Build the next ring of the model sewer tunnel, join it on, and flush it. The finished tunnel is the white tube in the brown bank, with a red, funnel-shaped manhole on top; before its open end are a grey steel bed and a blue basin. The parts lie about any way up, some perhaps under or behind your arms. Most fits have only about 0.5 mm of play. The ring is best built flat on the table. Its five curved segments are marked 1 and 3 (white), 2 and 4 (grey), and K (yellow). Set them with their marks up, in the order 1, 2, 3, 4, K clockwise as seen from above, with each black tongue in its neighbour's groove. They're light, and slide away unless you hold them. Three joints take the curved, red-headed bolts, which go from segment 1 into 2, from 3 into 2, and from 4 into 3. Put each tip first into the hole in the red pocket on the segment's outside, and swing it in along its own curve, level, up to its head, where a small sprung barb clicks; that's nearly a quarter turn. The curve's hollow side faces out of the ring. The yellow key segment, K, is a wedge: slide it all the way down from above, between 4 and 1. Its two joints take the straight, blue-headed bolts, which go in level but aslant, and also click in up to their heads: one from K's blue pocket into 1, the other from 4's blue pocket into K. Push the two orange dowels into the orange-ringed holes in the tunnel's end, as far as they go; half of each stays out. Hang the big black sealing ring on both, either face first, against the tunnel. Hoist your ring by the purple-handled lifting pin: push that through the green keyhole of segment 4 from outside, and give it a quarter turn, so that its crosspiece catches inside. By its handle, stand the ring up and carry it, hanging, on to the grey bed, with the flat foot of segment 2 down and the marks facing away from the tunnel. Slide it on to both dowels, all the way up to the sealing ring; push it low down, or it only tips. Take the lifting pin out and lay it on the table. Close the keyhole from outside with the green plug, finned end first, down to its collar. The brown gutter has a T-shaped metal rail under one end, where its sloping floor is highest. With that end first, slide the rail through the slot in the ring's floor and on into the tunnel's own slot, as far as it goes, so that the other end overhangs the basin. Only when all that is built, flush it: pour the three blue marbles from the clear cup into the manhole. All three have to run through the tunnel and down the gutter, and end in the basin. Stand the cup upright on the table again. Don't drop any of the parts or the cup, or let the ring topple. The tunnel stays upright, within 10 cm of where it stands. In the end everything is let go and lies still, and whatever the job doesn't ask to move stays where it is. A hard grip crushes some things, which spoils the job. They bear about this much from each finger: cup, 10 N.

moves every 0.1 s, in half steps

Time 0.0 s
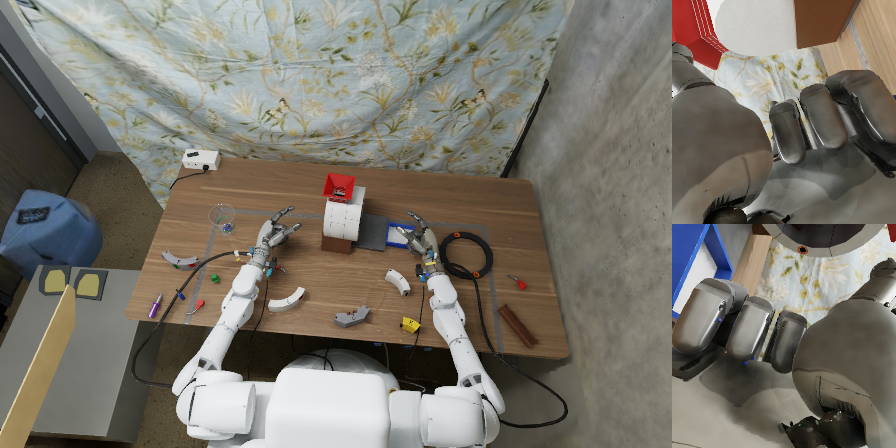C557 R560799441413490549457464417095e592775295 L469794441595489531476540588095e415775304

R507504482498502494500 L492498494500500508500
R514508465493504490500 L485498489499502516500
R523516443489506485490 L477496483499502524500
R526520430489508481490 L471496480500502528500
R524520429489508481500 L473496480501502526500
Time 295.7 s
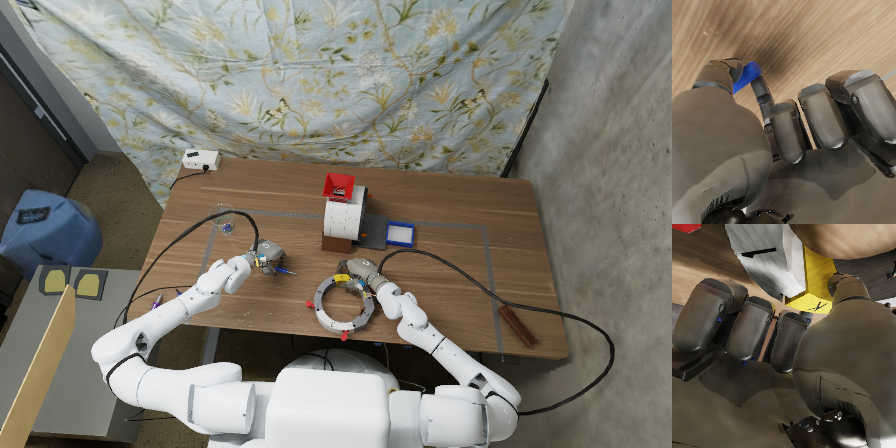C557 R506826402453588501504503400021e600771295 L453825409501600500521500598010e381736310

L537488448
L539490448e493502474
L524494469e497508480
L519496475500500496493
L519494477
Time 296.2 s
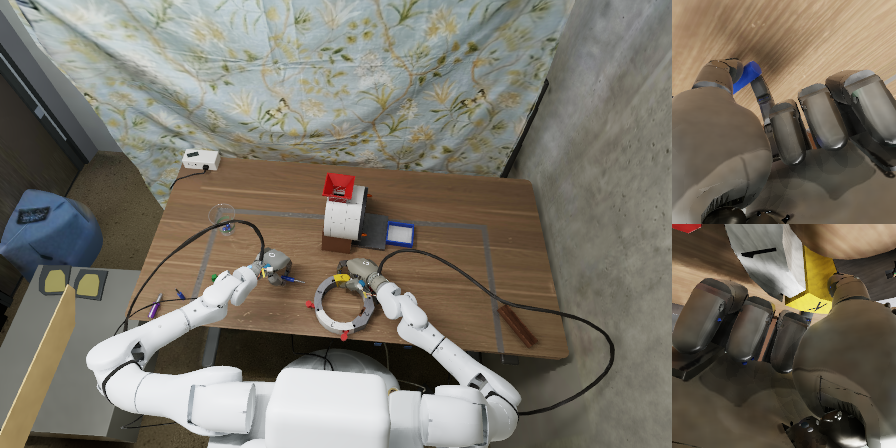C557 R506826402453588501504503400021e600771295 L459823400503600500520500598010e379735306

L519492475
L515494479
L513494485
L511496487e501510488
L509496487e501512486
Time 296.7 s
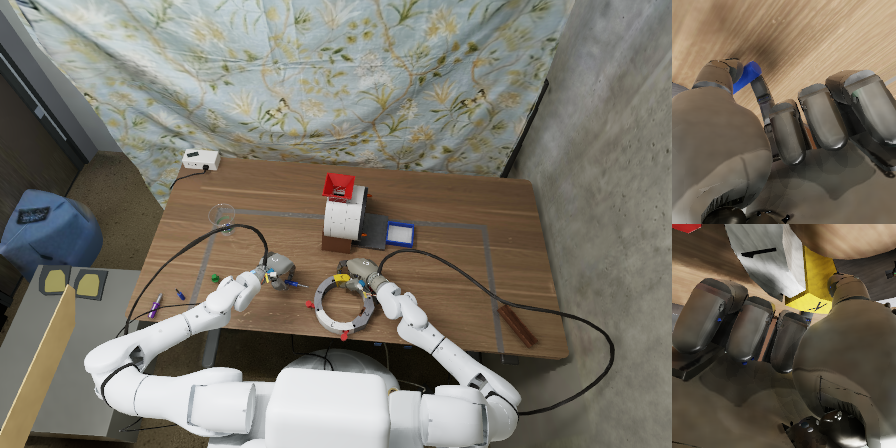C557 R506826402453588501504503400021e600771295 L462822396503600500520500598010e379735304

L511496485
L511496485
L510496491
L504498498
hold
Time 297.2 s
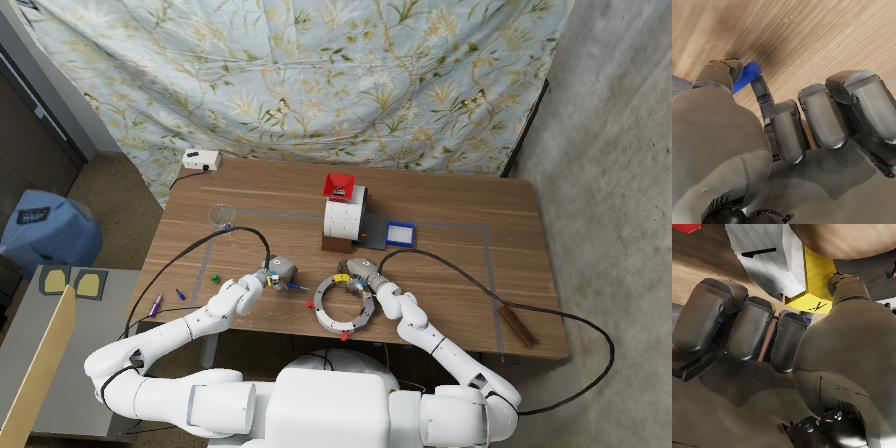C557 R506826402453588501504503400021e600771295 L464822394504600499520500598010e379737303

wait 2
L505500514500500498493
L509504526500500496493
L519508547500498492493
L523510559497498490493
L516506541498500494493
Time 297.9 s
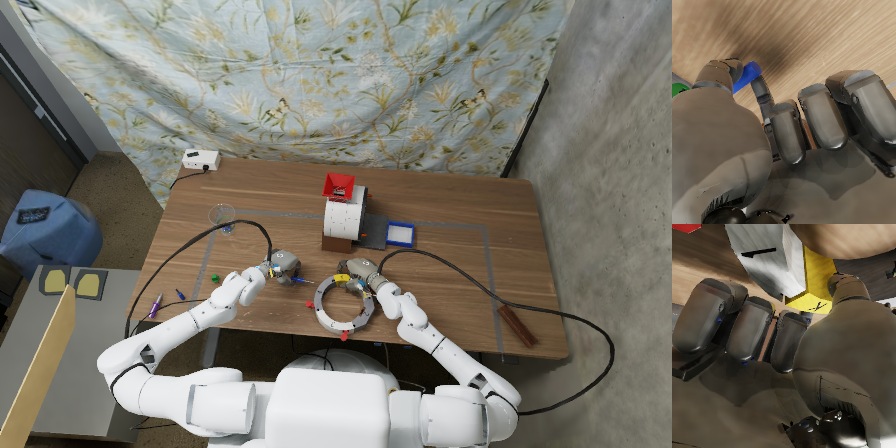C557 R506826402453588501504503400021e600771295 L467824401508600498520500598010e383743306

L518504537500500496493
L524508535500500496493e527536519
L521508525e523530513
L523504513
L524506505
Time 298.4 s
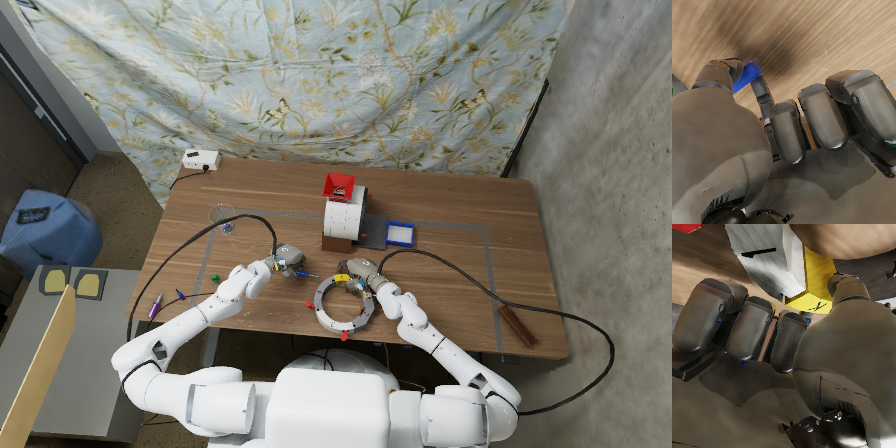C557 R506826402453588501504503400021e600771295 L472826407510599498520500598010e387749309

L528506500
L524506499
L518504497
L518502497
L514500497
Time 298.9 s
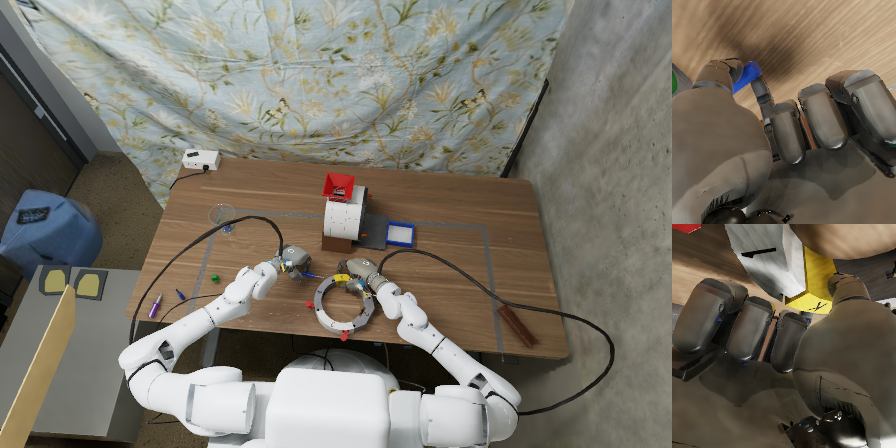C557 R506826402453588501504503400021e600771295 L476827406510599498519500598010e389752310

L516498497
L516498499
L514498499
L510498499
L504498500
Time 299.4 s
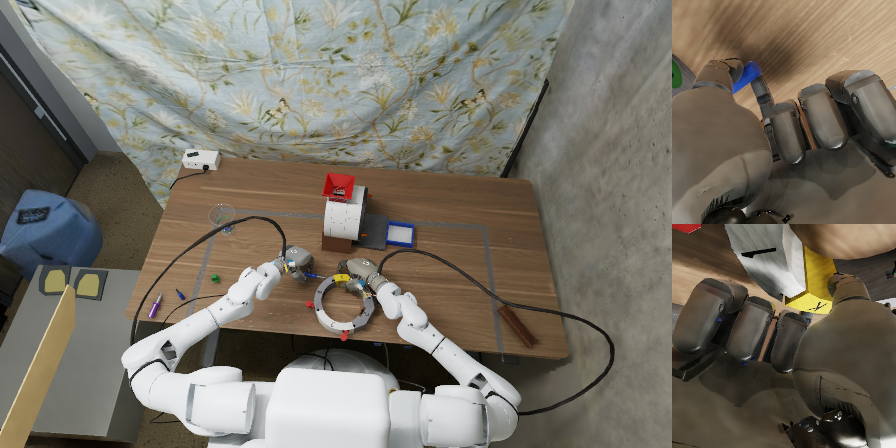C557 R506826402453588501504503400021e600771295 L478827406510599498520500598010e390753311

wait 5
L502498500
L504500498
L506500498500500498493
L508500498
L508500498
L508502496
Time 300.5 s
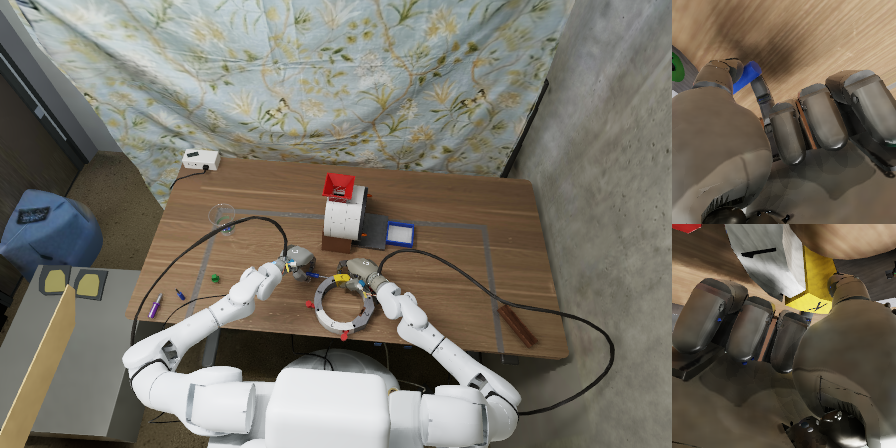C557 R506826402453588501504503400021e600771295 L480826406511599498520500598010e391753311

L510502495
L510502495
L512502495
L510500497
L510500497
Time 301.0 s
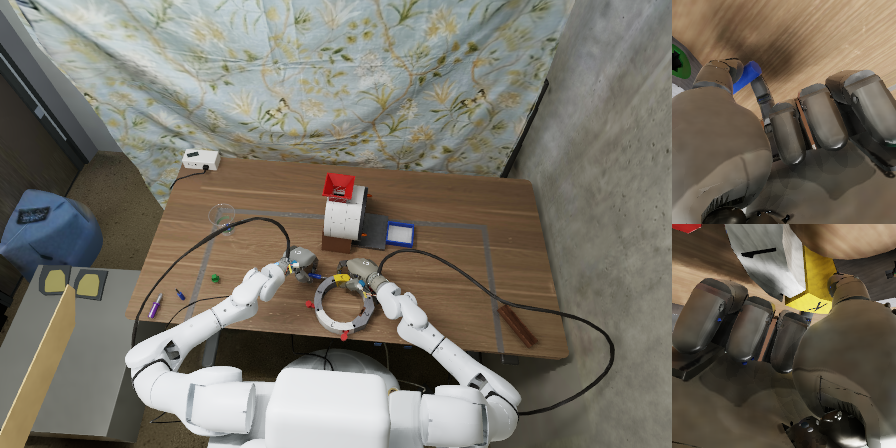C557 R506826402453588501504503400021e600771295 L482827405511599498520500598010e391754311

L506500500
hold
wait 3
L502500500
L504500498
L508500498
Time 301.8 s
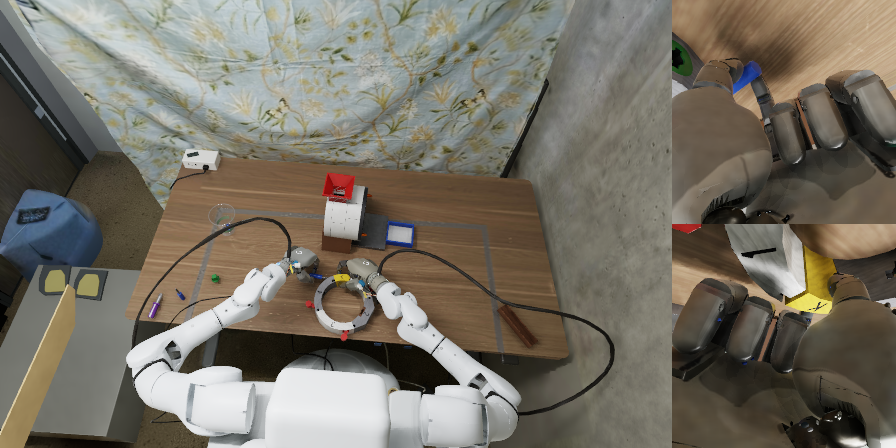C557 R506826402453588501504503400021e600771295 L483827405511599498519500598010e392755312

L512500497
L516498497
L514498497
L514498497
L514500497
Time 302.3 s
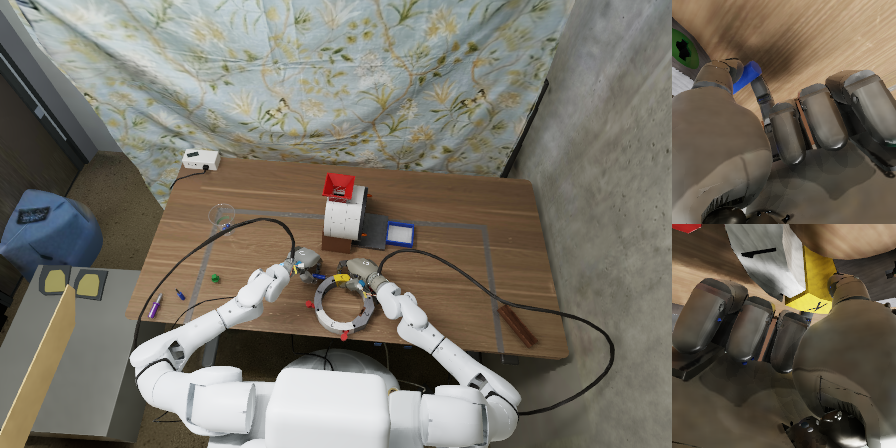C557 R506826402453588501504503400021e600771295 L486827405511599498519500598010e393756312

L514500497
L512498497
L510498497
L510498497
L510500497
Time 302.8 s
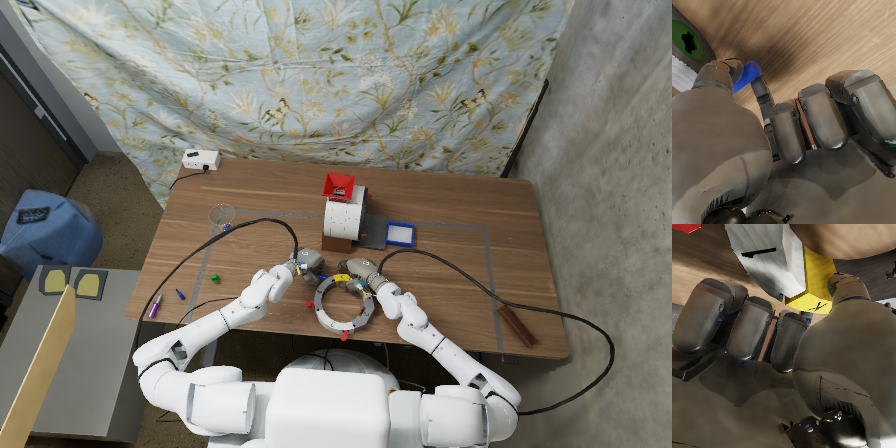C557 R506826402453588501504503400021e600771295 L488827404511599498519500598010e395757313

L512500497
L512498497
L512498497
L510498497
L512498497
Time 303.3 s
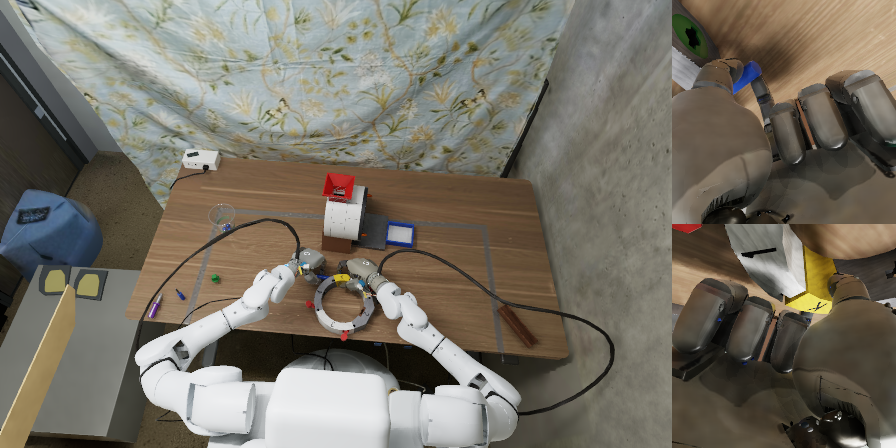C557 R506826402453588501504503400021e600771295 L489827404510599497519500598010e395757313

L512498497
L510498495
L510498495
L510498495
L510498495
L510498495
L508500496
L508500496
L508498498
L508498498
L508498496
L508500496
L508500496
L510498497
L510498495
L512500495
L514500495
L514498495
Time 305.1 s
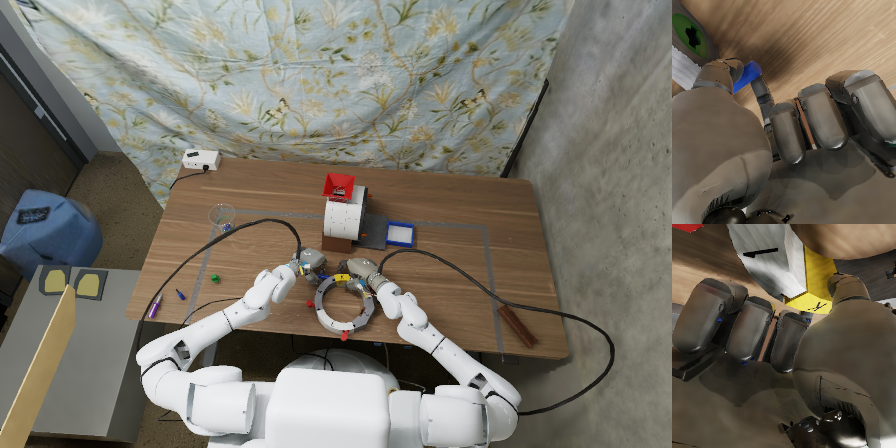C557 R506827402453588501503503400021e600771295 L489827404510599498519500598010e396758313

L514500493
L514500493
L514500493
R498502498 L514500493
R498502498 L514500493
R498502498 L514500493
R498502496 L514500493
R498502496 L514500493
R498502496 L512500491
R496502496 L512500491
R496502496 L512498493
R496502496 L512498493
R496502496 L512500491
R496502496 L512500491
R496502496 L512500491
R496502496 L512498493
R496502496 L512498493494502498493
R496502496 L510500493490502501493
R496502496 L508498494484502501493
R496502496 L504498496480502501493
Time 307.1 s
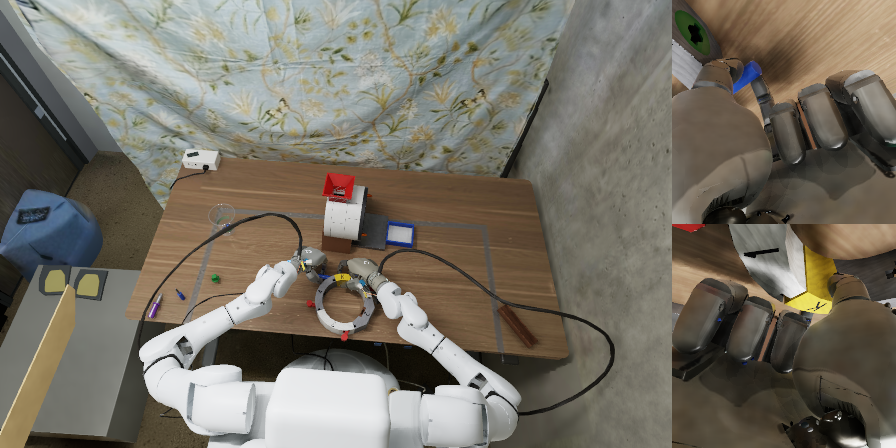C557 R507827402453588501503503400021e600771295 L490827404509599490518508598010e397758316

R498502496 L504496498478502503493
L504496498478502503493
L506496498478502503493
L506496500478502503493
L506496500478502503493
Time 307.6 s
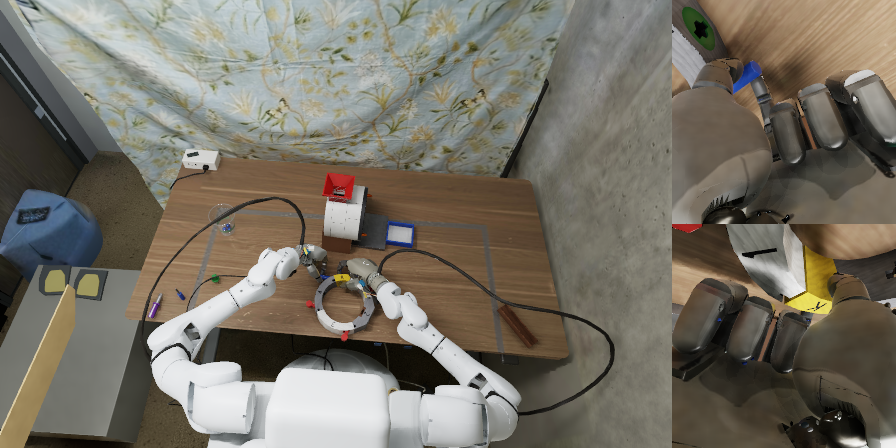C557 R506827402453588501504503400021e600771295 L490827404506596471518527595010e401756324

L506496500480502503493
L508496500488502503493
L508496498
L506498498
L506498498
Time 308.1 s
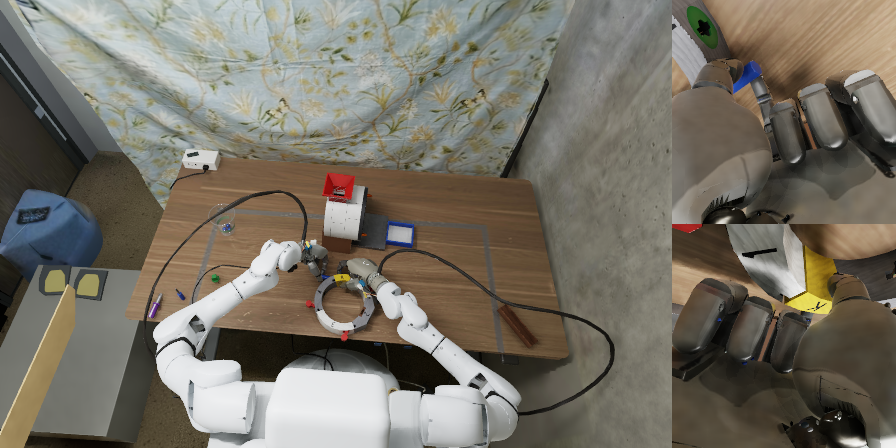C557 R506827402453588501504503400021e600771295 L490827404504593465518534592010e404755327

L506498498
L506498498
L506498498
L506498498
L506498496
L506498496
L506498498
L506498498
L506498498
L504498498
L504498498
L504498498
L502498498
L500498498
L498498498
L496498498
L494498500
L492498500
L490498501
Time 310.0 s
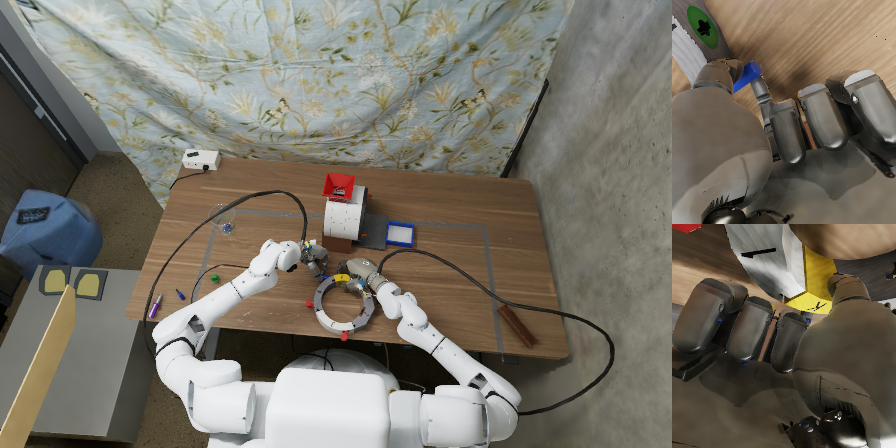C557 R506827402453588501504503400021e600771295 L490827404504593464519534592010e403755327

L492498500
L492498502
L494498502
L494498502
L494500502
L494500502
L494500502
L496500502
L496500502
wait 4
L498500500
L500500500
L504500500
R504502500 L506500500
